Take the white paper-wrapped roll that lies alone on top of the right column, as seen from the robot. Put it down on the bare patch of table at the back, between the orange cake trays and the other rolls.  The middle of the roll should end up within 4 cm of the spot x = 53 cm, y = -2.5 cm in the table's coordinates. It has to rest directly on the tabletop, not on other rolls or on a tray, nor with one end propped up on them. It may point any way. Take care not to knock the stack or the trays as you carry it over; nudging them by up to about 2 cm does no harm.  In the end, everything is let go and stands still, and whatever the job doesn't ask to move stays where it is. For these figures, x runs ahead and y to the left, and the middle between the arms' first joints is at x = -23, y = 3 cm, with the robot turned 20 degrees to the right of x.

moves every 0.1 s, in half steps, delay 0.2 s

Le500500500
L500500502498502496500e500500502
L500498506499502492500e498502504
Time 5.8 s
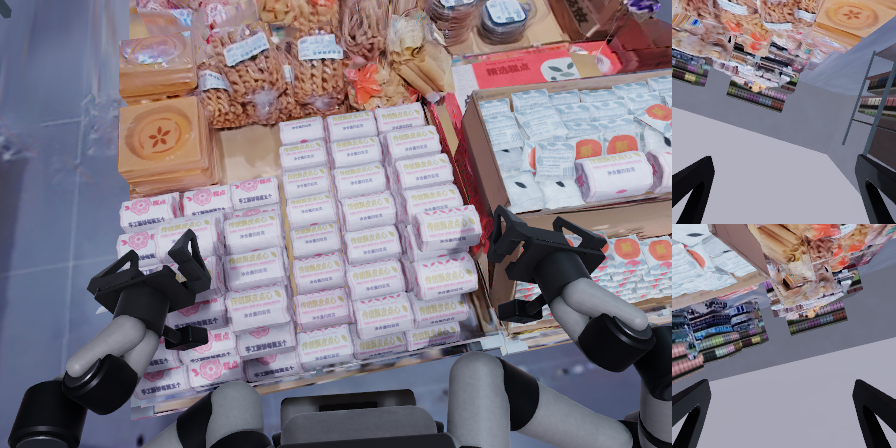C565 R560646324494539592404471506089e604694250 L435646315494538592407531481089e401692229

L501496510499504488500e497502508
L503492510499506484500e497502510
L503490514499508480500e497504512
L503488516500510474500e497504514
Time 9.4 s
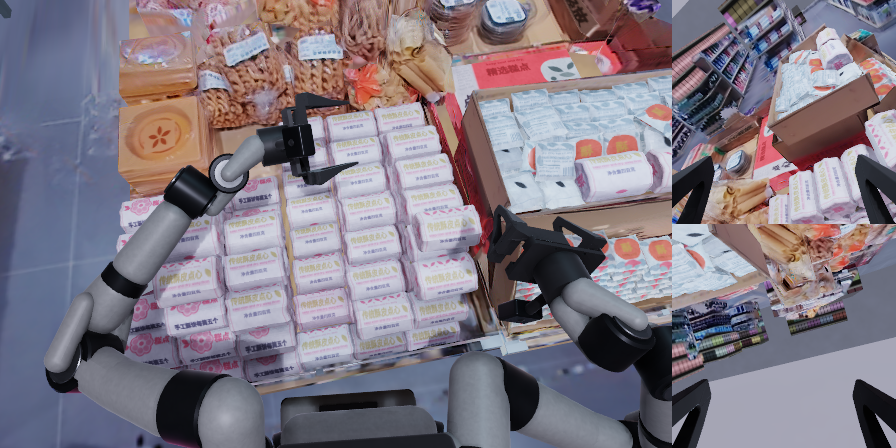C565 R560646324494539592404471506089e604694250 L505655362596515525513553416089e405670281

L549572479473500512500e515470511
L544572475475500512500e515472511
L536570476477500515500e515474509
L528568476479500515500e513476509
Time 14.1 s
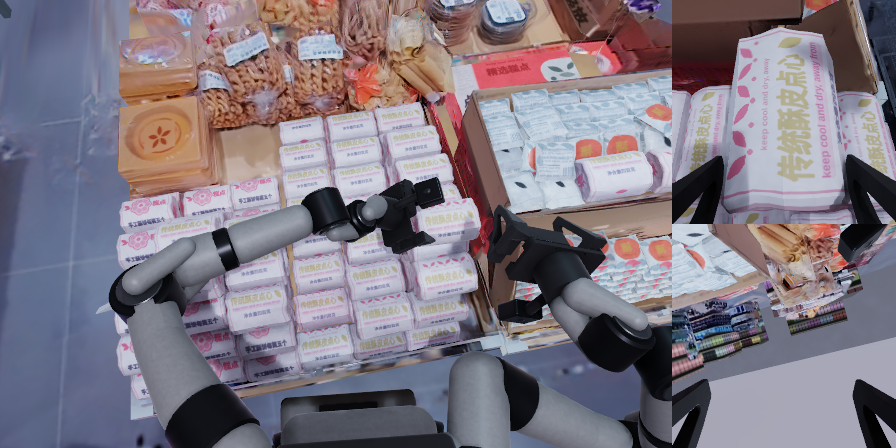C565 R560646324494539592404471506089e604694250 L538704349574565514515504401076e429659299

L504490498
L502492500
L500494500
L500496500
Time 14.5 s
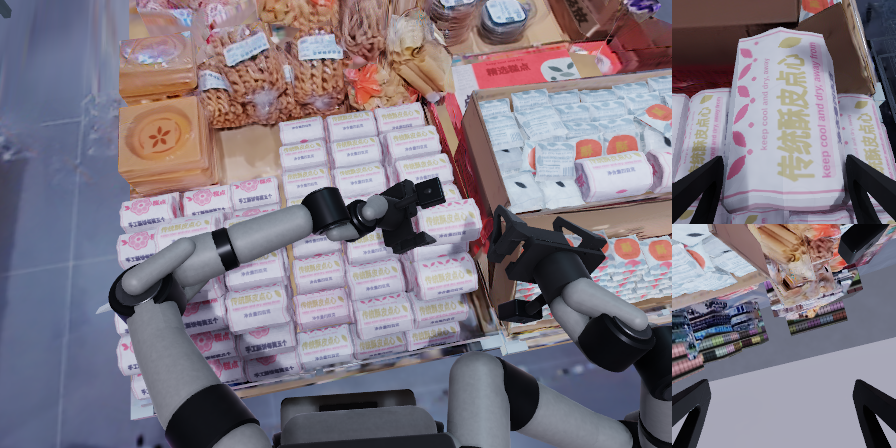C565 R560646324494539592404471506089e604694250 L538704349575565514515504401076e429659299

hold
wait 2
L485494513500494498490
L468490526500488498490
L434492554500478500490
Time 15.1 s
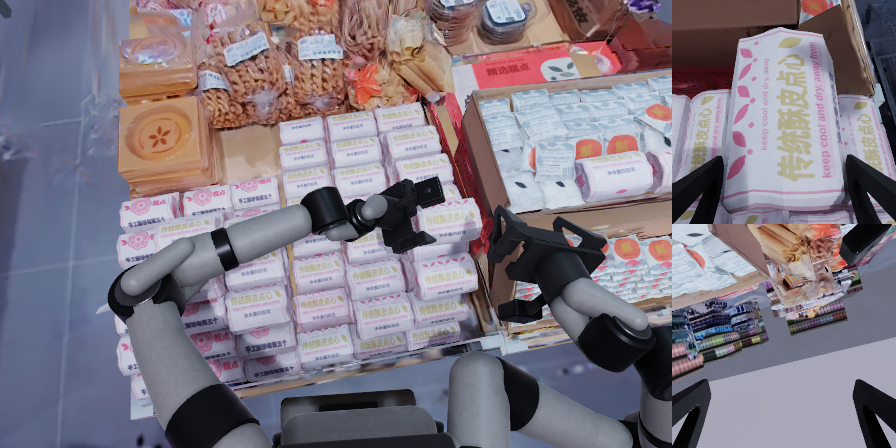C565 R560646324494539592404471506089e604694250 L538703349575564514515504401076e428658299

L411498573500474502490
L394504585500470504490
L390510589498470506490
L395516583496472506490
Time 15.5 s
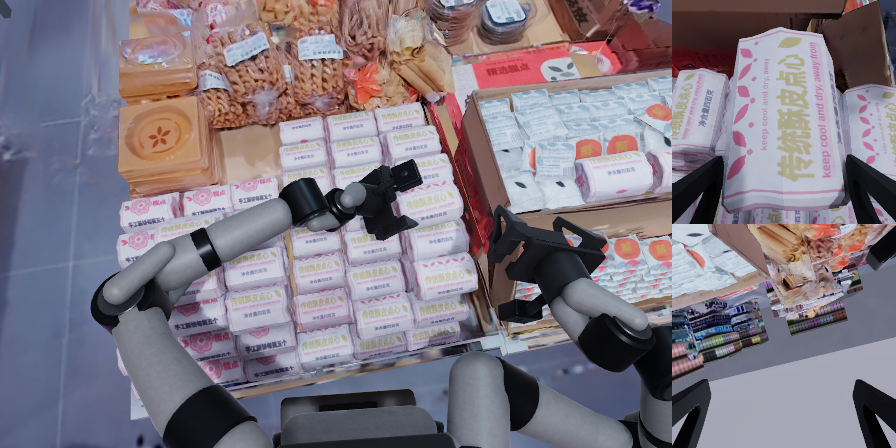C565 R560646324494539592404471506089e604694250 L526701358574564523527504404076e424657296

L397518580496472506490
L395524580498470506490
L391528579498468506490
L391532579496464506490
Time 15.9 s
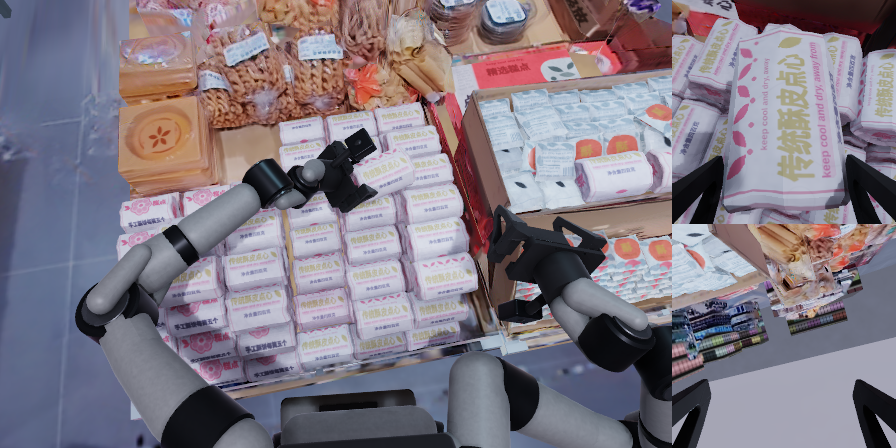C565 R560646324494539592404471506089e604694250 L506703375567566535544502410076e420656293

L391532579496462506490
L393534579498460506490
L397538576498460506490
L405544572496458504490
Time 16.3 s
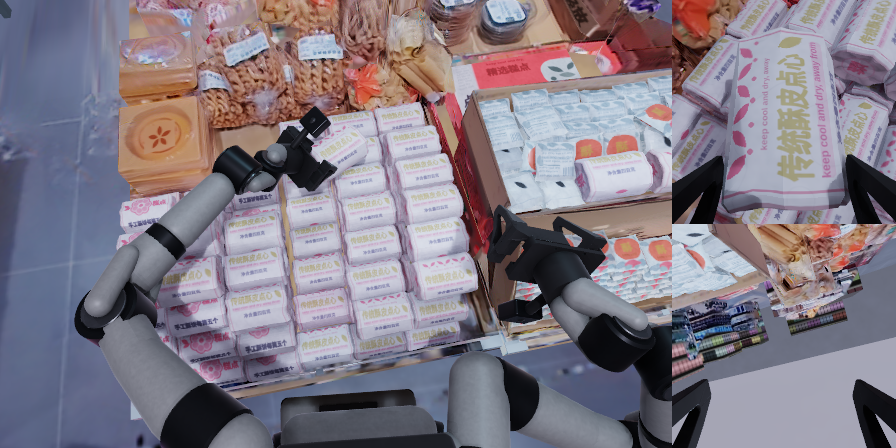C565 R560646324494539592404471506089e604694250 L484708391555569548565502424076e419659293

L407546570496456504490
L408552566496454506490
L410556562496452504490
L420560555496450504490
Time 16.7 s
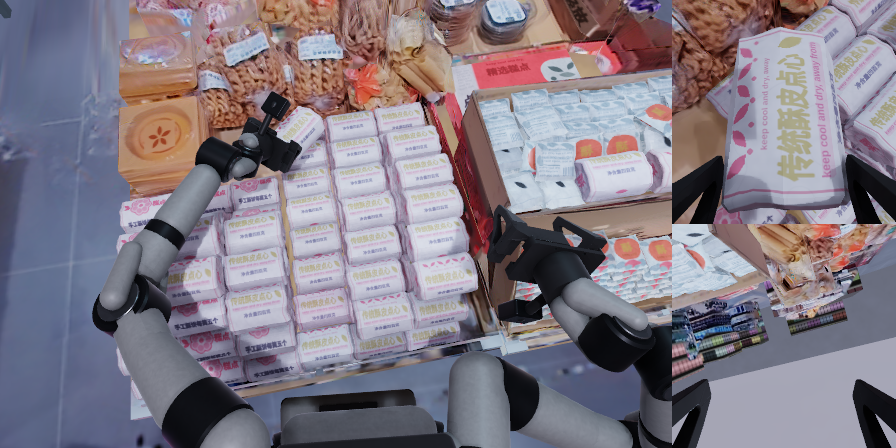C565 R560646324494539592404471506089e604694250 L461717407534571562587502450076e424665298

L427562549496450504490
L441562538496454504490
L456558531498458504490
L471552522498466504490
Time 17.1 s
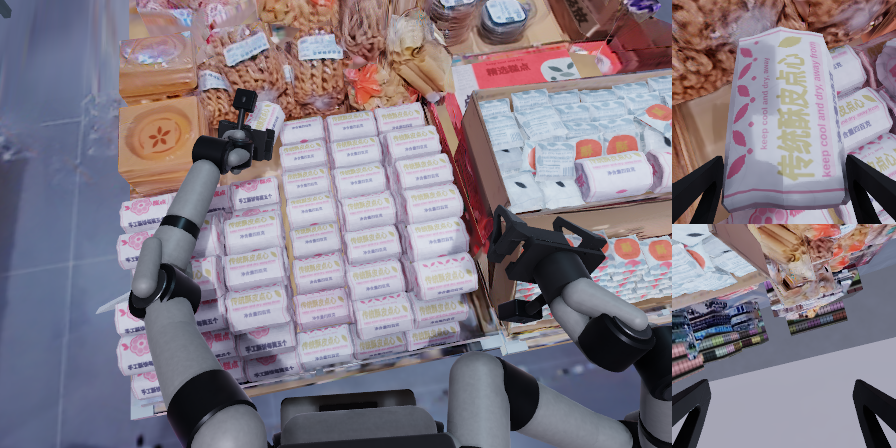C565 R560646324494539592404471506089e604694250 L443728418510573568599501485076e433670304

L481546517498470504490
L491540509498474504490
L500540504498476504490
L508550497498478504490
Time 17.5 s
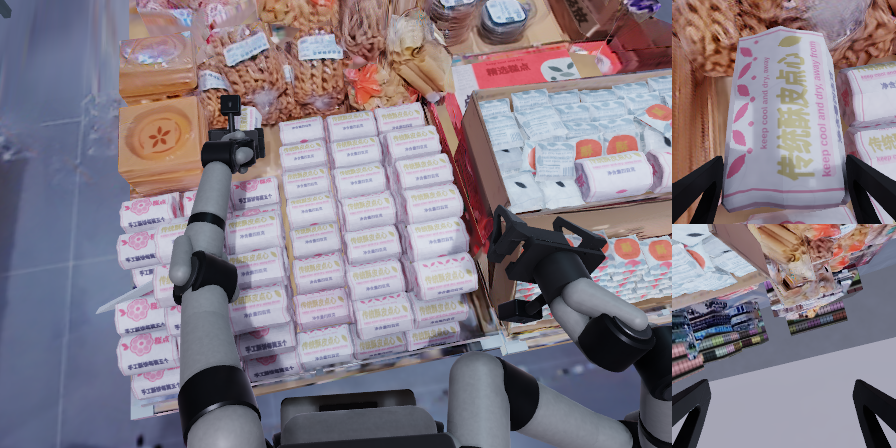C565 R560646324494539592404471506089e604694250 L435737422492573568600502509076e445675310

L507560490496478504490
L511562487496488502490
L517556487
L515544491
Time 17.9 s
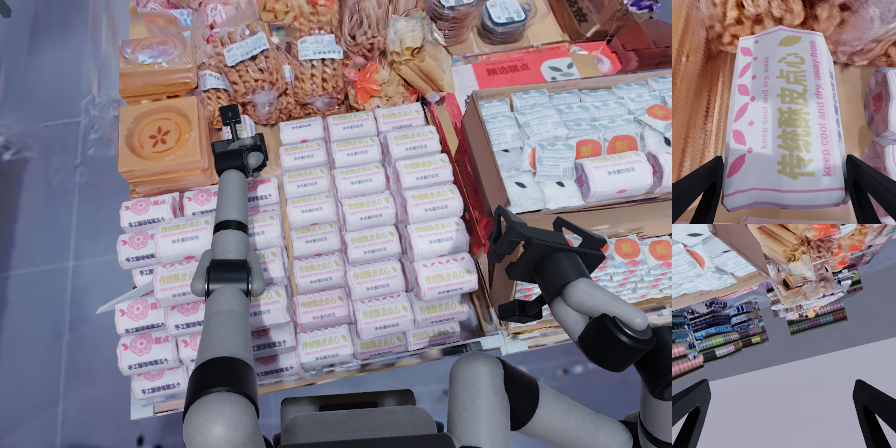C565 R560646324494539592404471506089e604694250 L434748420482574565597502524076e451683311

L508532493e508502501
L508522497e508498503
L508514499
L510506505
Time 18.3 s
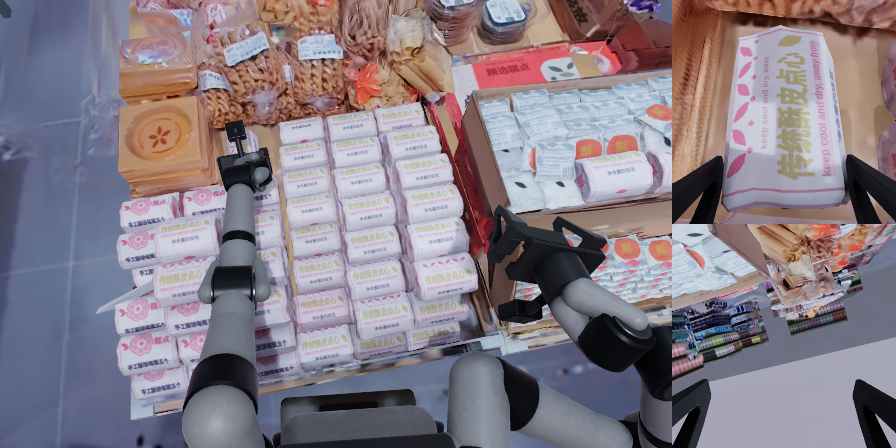C565 R560646324494539592404471506089e604694250 L435758417482574564597502525076e452688310

L510506505
L510504501e508498503
L512500501e506488504
L510496503
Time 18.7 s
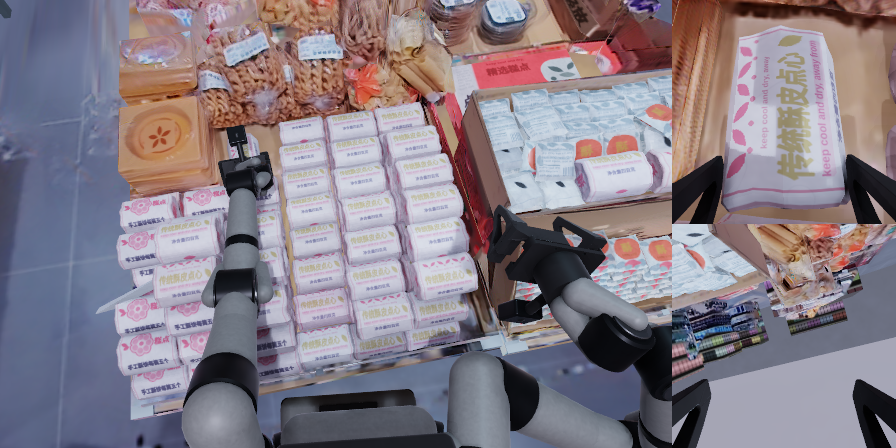C565 R560646324494539592404471506089e604694250 L435759418481573566597503525076e453690310

L512500501
L512500501
L512500499
L508500501
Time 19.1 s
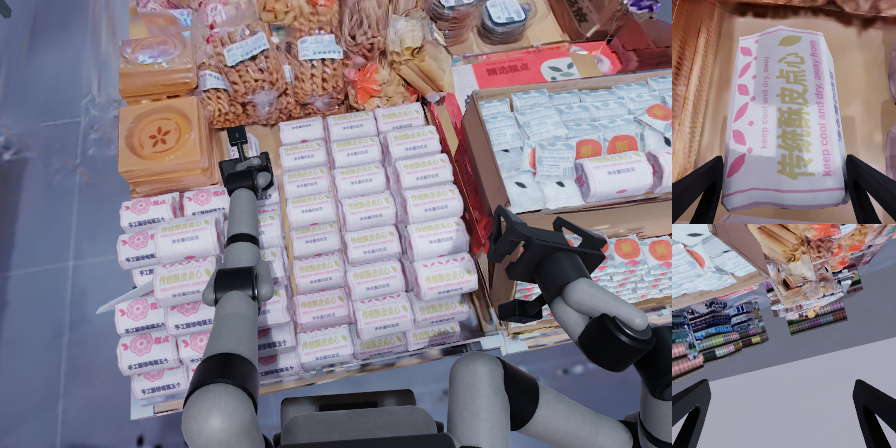C565 R560646324494539592404471506089e604694250 L435759418482573566597502525076e453689310

L502496502
hold
hold
hold
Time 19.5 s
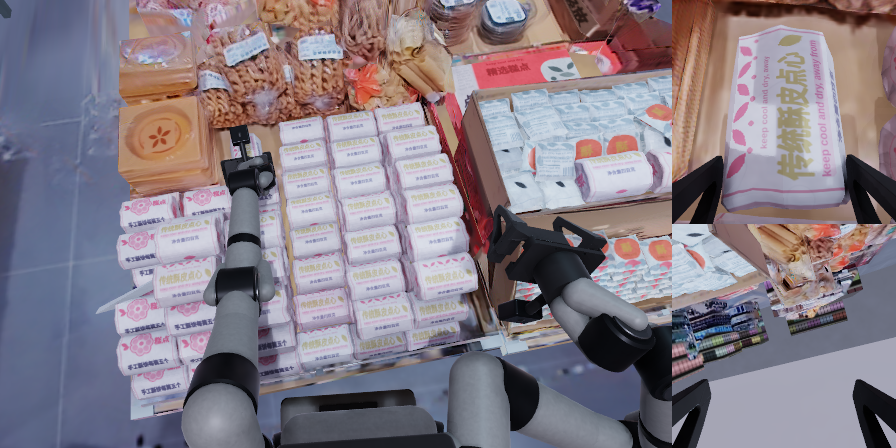C565 R560646324494539592404471506089e604694250 L436759418482574565597503523076e453689310

L498500500500500502515
L500500500500500502515
L500500500500500500514
L500504496
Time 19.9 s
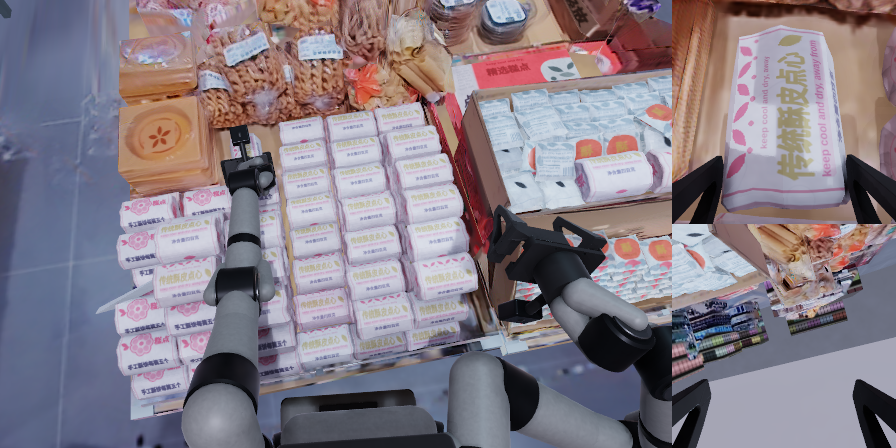C565 R560646324494539592404471506089e604694250 L436758418482573566597504523087e453689310

L500508496
L496506496
L496506496
L499492492
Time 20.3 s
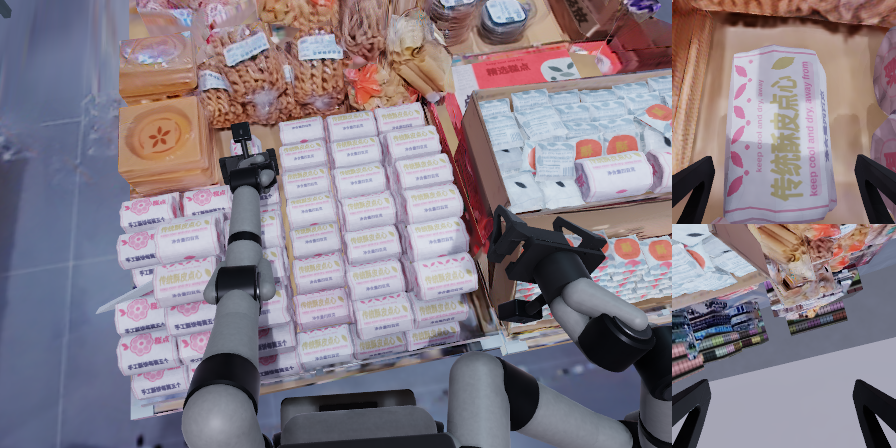C565 R560646324494539592404471506089e604694250 L437756419482572567597503523089e454687311

L500460498
L491410509
L493384518506500502500
L497384516
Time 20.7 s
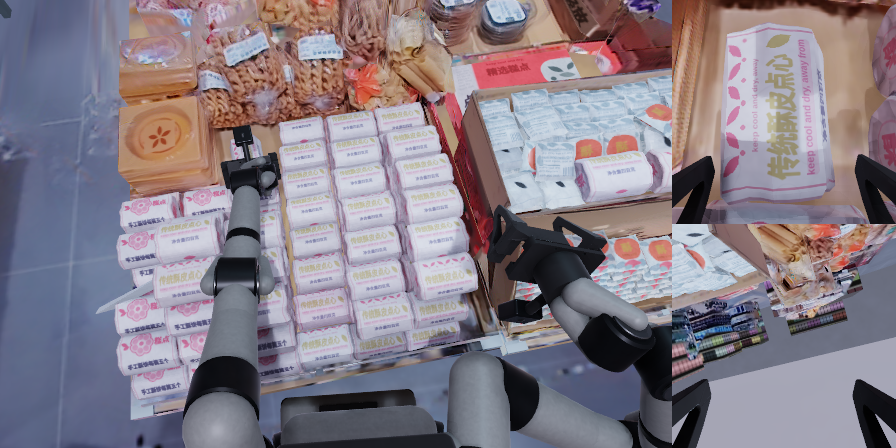C565 R560646324494539592404471506089e604694250 L438756416483575564597503523089e454680312

L501398512
L502442506
L504480502
L504504498
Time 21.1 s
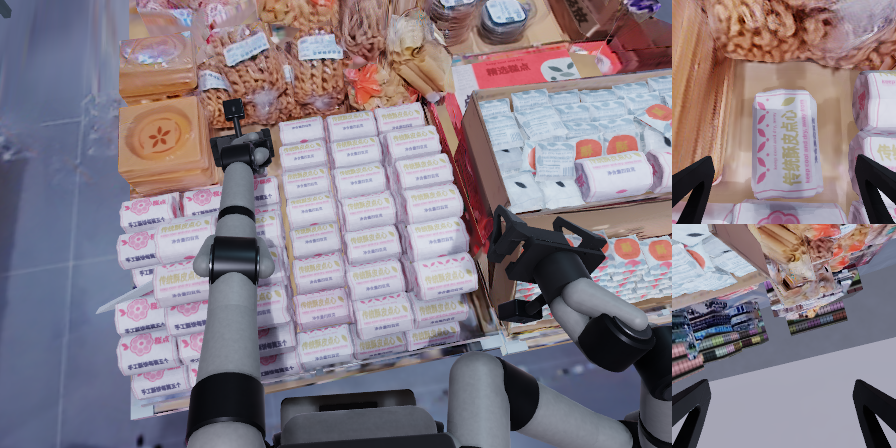C565 R560646324494539592404471506089e604694250 L437735419481572566597504523089e457663313

L502510496
L502508496
L502506498
L502504498
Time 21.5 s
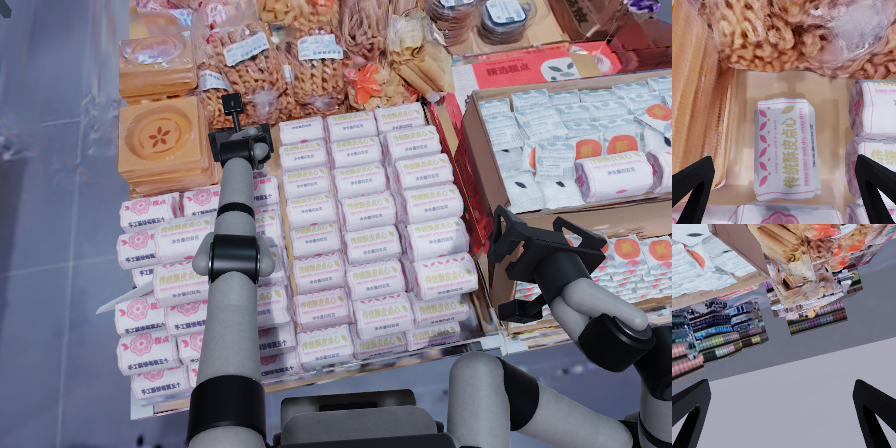C565 R560646324494539592404471506089e604694250 L437733420481572567597504522089e457661313

hold
hold
hold
hold
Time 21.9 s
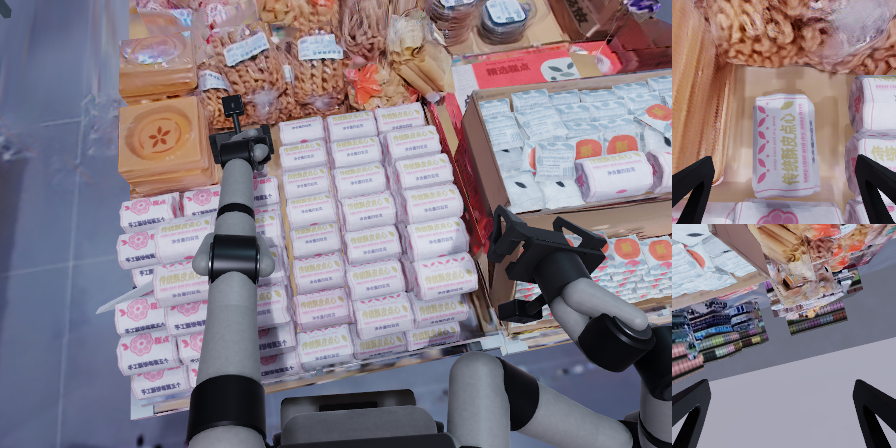C565 R560646324494539592404471506089e604694250 L437734419482573566597504522089e457661313

hold
hold
hold
hold
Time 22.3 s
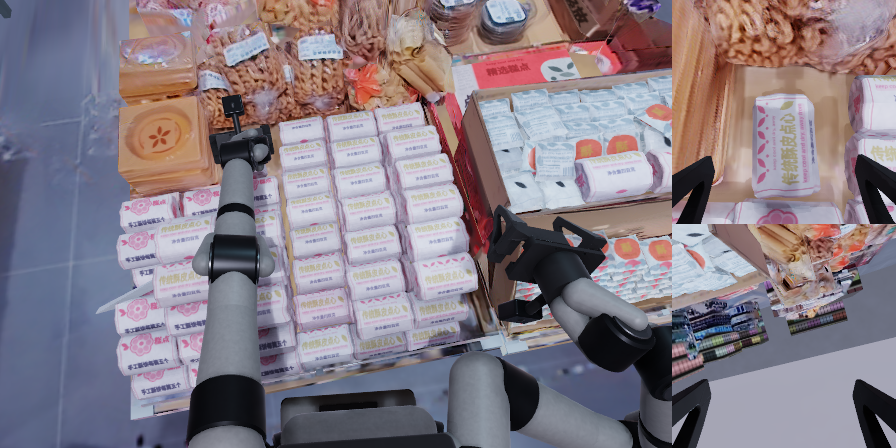C565 R560646324494539592404471506089e604694250 L437734419482573566597504522089e457661313

hold
hold
hold
hold
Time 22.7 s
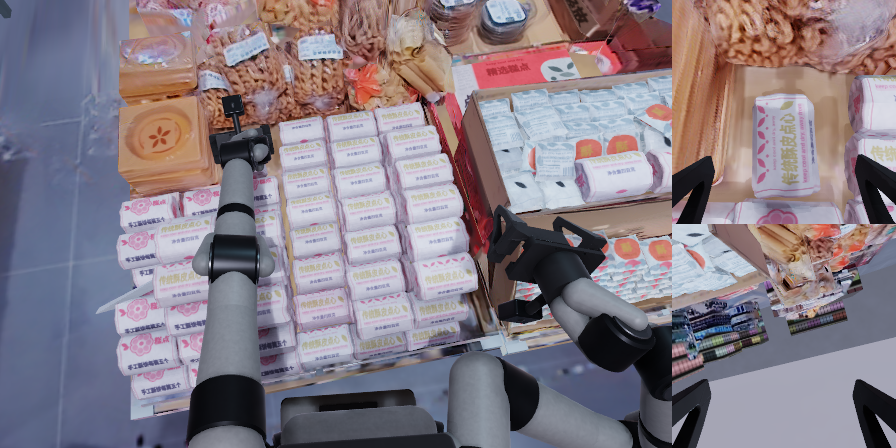C565 R560646324494539592404471506089e604694250 L437734419482573566597504522089e457661313

hold
hold
hold
hold
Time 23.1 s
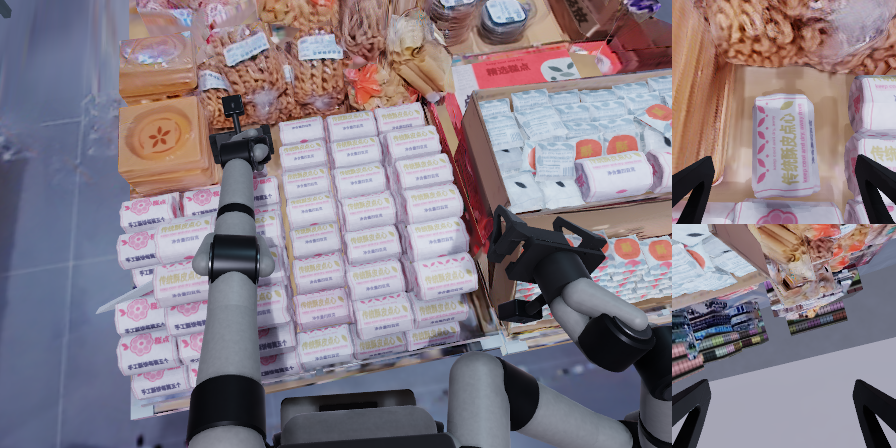C565 R560646324494539592404471506089e604694250 L437734419482573566597504522089e457661313

done
